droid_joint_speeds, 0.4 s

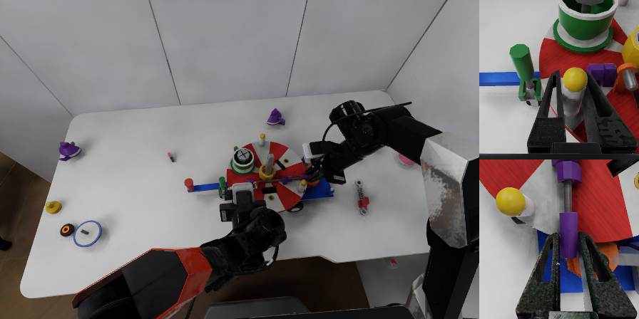R joints 14 120 -98 57 31 -74, 352 -154 97, 0 50 -86, 100 0 0, 13. L joints -60 116 -51 -33 57 -29, 323 37 105, 95 2 -32, 2 -100 0, 14. Camera 73 61 688, 51 -5 -86, -9 -100 0

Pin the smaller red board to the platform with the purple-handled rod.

[0.06, 0.00, -0.02, -0.02, 0.01, 0.05, 1.00, 0.00, 0.00, 0.00, 0.00, -0.01, -0.01, 1.00]
